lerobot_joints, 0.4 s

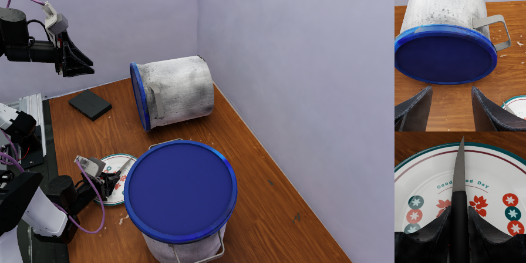R joints 62 117 27 79 24 6, 258 32 22, 79 59 -19, 60 -80 -2, 17. L joints -27 53 65 -30 -22 -5, 296 231 321, 96 -5 -28, -6 -100 -1, 39. Camera 319 -508 786, 26 60 -75, 92 -40 0
{"right_j1.pos": 62.2, "right_j2.pos": 117.1, "right_j3.pos": 26.9, "right_j4.pos": 78.6, "right_j5.pos": 23.9, "right_j6.pos": 6.3, "right_grip.pos": 19, "left_j1.pos": -26.6, "left_j2.pos": 53.3, "left_j3.pos": 64.7, "left_j4.pos": -29.5, "left_j5.pos": -22.0, "left_j6.pos": -5.3, "left_grip.pos": 46}

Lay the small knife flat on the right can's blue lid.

{"right_j1.pos": 62.3, "right_j2.pos": 94.4, "right_j3.pos": 31.4, "right_j4.pos": 48.3, "right_j5.pos": 25.7, "right_j6.pos": 6.3, "right_grip.pos": 0, "left_j1.pos": -26.6, "left_j2.pos": 53.3, "left_j3.pos": 64.7, "left_j4.pos": -29.5, "left_j5.pos": -22.0, "left_j6.pos": -5.3, "left_grip.pos": 47}
